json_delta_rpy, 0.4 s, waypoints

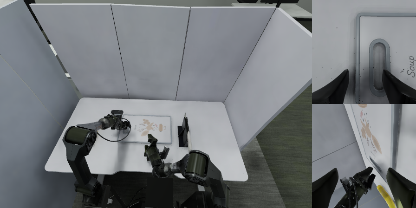R 272 56 93, 87 37 -33, -42 22 -88, 79. L 392 252 44, 41 1 -91, 3 -100 1, 54. Camera -127 -16 912, 65 4 -76, 7 -100 0

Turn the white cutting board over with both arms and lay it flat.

{"right": {"position": {"x": 0.0, "y": -1.0, "z": -0.5}, "rotation": {"roll": 0.3, "pitch": 0.2, "yaw": -0.2}}, "left": {"position": {"x": -7.4, "y": 2.0, "z": -21.0}, "rotation": {"roll": 0.3, "pitch": 0.4, "yaw": -0.3}, "grip": 0.53}}
